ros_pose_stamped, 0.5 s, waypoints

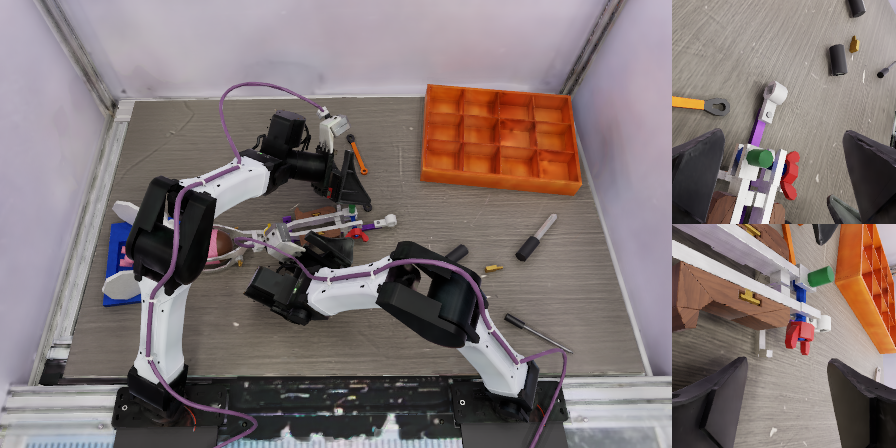R 294 -2 55, 92 -25 -30, 10 -58 81, 61. L 400 -42 100, 10 -90 -42, -68 -37 64, 89. Camera -162 -9 962, 49 1 -87, -1 -100 -2
right_pose: {position: {x: 0.2945, y: -0.0018, z: 0.0554}, orientation: {x: 0.750, y: 0.294, z: 0.476, w: 0.353}}
right_gripper: {position: 0.0611}
left_pose: {position: {x: 0.3995, y: -0.0416, z: 0.1004}, orientation: {x: 0.793, y: -0.281, z: 0.236, w: 0.486}}
left_gripper: {position: 0.0886}

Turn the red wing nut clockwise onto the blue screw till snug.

right_pose: {position: {x: 0.2979, y: -0.0103, z: 0.0574}, orientation: {x: 0.737, y: 0.298, z: 0.470, w: 0.383}}
right_gripper: {position: 0.0613}
left_pose: {position: {x: 0.3999, y: -0.0418, z: 0.1011}, orientation: {x: 0.793, y: -0.280, z: 0.237, w: 0.486}}
left_gripper: {position: 0.0894}
